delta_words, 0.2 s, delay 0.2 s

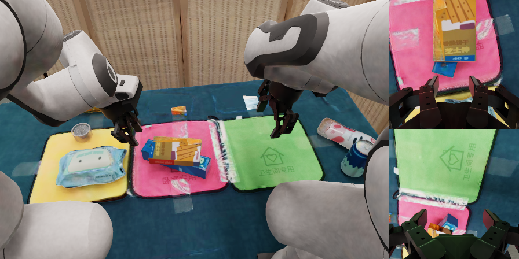R 182 564 524, -19 98 2, 26 7 -96, 85. L -183 646 555, 29 96 -3, -10 0 -100, 47. Camera 771, -1 75 66, 100 2 0

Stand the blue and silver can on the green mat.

R right 66 up 2 near 4 tipaway 1 ccw 8 tipright 2 open 1 L right 0 tipaway 0 close 1
